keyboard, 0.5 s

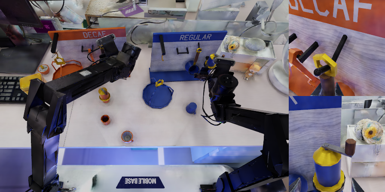R 309 566 462, 17 16 97, 98 0 -18, 54. L -161 562 511, -58 38 72, 79 8 60, 14. Camera 716, 2 88 48, 100 -2 0

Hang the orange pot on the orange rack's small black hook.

L> f5 w2 x14
